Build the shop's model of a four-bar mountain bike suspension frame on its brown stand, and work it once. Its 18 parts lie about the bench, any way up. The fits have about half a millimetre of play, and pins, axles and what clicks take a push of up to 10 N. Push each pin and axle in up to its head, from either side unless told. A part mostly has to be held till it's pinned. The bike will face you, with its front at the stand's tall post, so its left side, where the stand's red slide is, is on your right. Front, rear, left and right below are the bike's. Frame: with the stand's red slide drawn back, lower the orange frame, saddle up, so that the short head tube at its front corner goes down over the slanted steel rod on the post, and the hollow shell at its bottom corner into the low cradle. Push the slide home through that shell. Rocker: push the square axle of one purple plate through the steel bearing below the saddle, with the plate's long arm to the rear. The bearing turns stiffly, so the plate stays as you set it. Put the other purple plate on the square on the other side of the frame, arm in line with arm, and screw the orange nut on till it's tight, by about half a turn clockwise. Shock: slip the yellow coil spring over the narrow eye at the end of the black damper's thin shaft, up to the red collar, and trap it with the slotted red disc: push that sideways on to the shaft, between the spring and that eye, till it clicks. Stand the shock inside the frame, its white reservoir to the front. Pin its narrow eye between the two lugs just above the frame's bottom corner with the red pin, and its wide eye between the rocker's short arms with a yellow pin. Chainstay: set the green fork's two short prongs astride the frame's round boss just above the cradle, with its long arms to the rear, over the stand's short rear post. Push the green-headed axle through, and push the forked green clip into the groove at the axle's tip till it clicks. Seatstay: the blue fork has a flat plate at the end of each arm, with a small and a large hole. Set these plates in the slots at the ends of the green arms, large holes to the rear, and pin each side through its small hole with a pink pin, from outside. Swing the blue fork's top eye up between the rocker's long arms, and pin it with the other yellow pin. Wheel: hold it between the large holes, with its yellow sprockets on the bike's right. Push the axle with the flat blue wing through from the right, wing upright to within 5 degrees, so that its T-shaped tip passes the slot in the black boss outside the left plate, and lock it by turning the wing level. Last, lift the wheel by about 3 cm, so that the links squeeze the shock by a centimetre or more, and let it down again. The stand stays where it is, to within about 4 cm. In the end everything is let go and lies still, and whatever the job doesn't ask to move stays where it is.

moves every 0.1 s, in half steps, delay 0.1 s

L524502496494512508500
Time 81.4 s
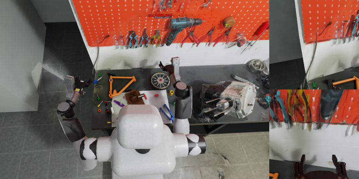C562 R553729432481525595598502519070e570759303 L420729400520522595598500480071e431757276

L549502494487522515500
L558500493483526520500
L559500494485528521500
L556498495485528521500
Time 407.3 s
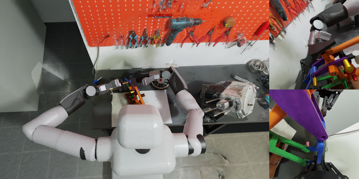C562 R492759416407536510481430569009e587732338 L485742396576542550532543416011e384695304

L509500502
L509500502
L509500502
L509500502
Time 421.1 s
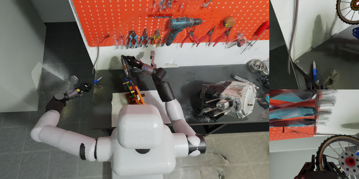C562 R482718430415507553503600491019e567748328 L416781417560539570576500435020e387707306

R500504503498502499490
R500502503
R499506502
R499512502497500497490
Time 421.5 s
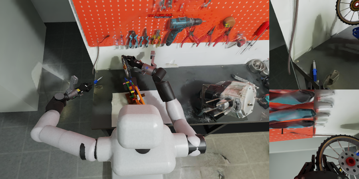C562 R483719431416508554504599490019e568747328 L416781417560539570576500435020e387707306

R499512502e510496503
R497512500497500497490e510496503
R499514502
R500512503496500499490
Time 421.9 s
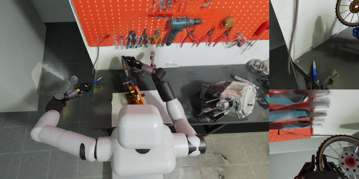C562 R482722431416511553505599488019e569747329 L416781417560539570576500435020e387707306

R500512503
R500512503497500497490
R499510502
R499512502496500499490
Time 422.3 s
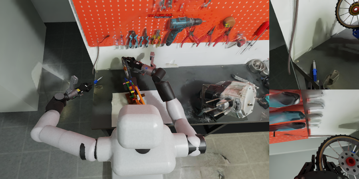C562 R482724432416513553506599486019e569747329 L416781417560539570576500435020e387707306

R499514502
R499510502496500499490
R497512500
R497512500497500497490
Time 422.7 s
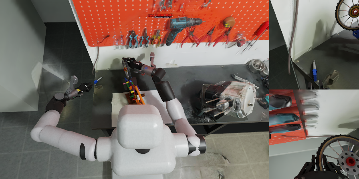C562 R483726432416515553507598483019e569747329 L416781417560539570576500435020e387707306

R497510500
R497512500496500499490
R497514500
R496510499496500499490
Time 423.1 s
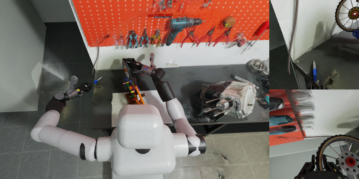C562 R483728433417517553508598481019e569747329 L416781417560539570576500435020e387707306

R496510499
R496512499496500499490
R497510500
R496512499496498499490
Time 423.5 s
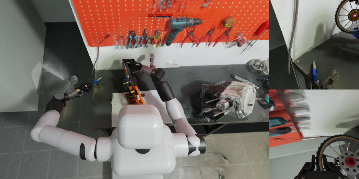C562 R483731433417519552509597479019e569747329 L416781417560539570576500435020e387707306

R494514501
R494510501498500499490
R496510499496500499490
R497512500
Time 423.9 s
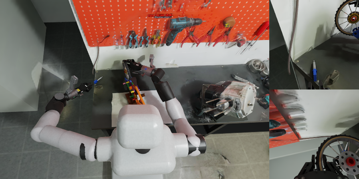C562 R482734433417521552510597476019e569747329 L416781417560539570576500435020e387707306

R497510500
R497508500497500497490
R496512499
R494510501497500500490
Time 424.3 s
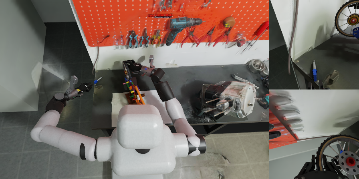C562 R482736433417523551511596474019e568747329 L416781417560539570576500435020e387707306

R494510501496500499490
R497514500
R497508500497498500490
R496510499496498499490
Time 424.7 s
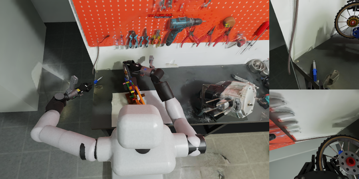C562 R482738434417525551511595472019e568746329 L416781417560539570576500435020e387707306

R497512500496500499490
R496508499
R496512499496500499490
R494514501
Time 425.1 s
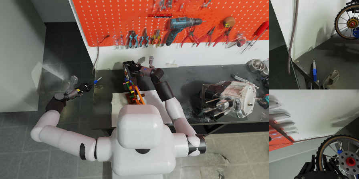C562 R482740434418527550512595470019e568746330 L416781417560539570576500435020e387707306

R496512499496500499490
R496510499
R496512502496500499490
R496510502
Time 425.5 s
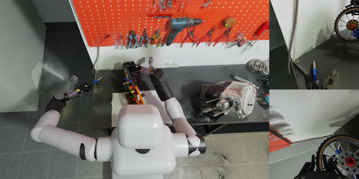C562 R482743435418529550513594467019e567746330 L416781417560539570576500435020e387707306

R497508497496498499490
R497510495
R498508496
R498510493497500497490
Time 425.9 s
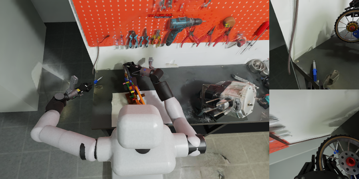C562 R482745434418530549513593465019e567746330 L416781417560539570576500435020e387707306

R500514490
R499510492496500499490
R501512493
R502512491496500499490
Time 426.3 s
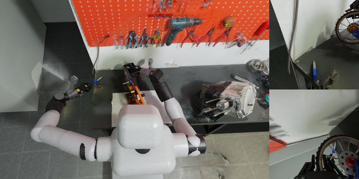C562 R482747433418532548515592463019e567747329 L416781417560539570576500435020e387707306

R504510493
R504510493
R504512493497500497490
R502512494e491506492
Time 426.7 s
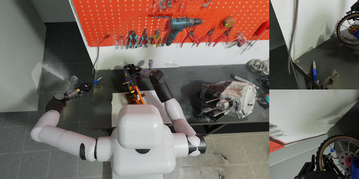C562 R483749431419534547515591461019e567747328 L416781417560539570576500435020e387707306

R507506498500502497490e492506491
R510504498500506497490
R506502499
hold
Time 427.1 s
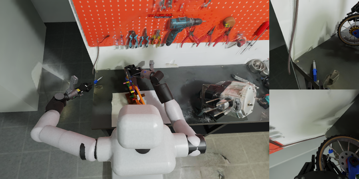C562 R484750431421536549516590460019e567748327 L416781417560539570576500435020e387708307

hold
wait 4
L511508512
L519514521
L523514522
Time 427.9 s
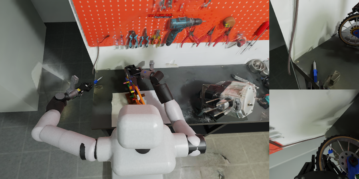C562 R484750431421536549516590460019e567748327 L417782418560539570576500435020e388708308

L516512518
L510508510
L506506508
L505506509
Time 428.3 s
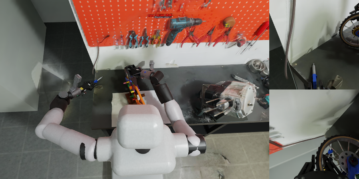C562 R484750431421536549516590460019e567748327 L420784422560539570576500435020e390711311

L508508512
L508508512
L506506508
L503504505500500500489
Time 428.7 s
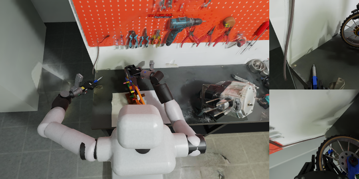C562 R484750431421536549516590460019e567748327 L422785424560539570576500435020e391712313

L502502504500500500489
L500502503500500500483
L499502502500500500489
L500500500500500500492
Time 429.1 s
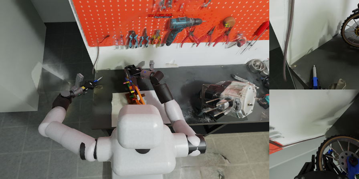C562 R484750431421536549516590460019e567748327 L422785425560539570576501435009e392712313

L500500500500500500492
L498500499500500500492
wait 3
L500472500
L500444500
L525444495503510497492
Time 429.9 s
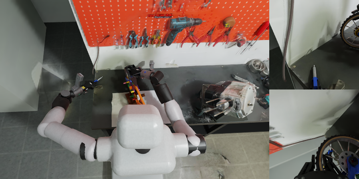C562 R484750431421536549516590460019e567748327 L423783424560539570576500435009e391711313

L556462486505520494492
L569478482504522493492
L570478485504522493492
L571478483505524491492
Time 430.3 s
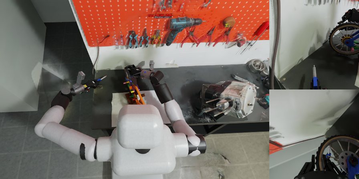C562 R484750431421536549516590460019e567748327 L435775421571535561566498424009e390709312

L571478483505524491492
L540488492503514497492
L539486493504514495492
L557480488504520493492e512518510
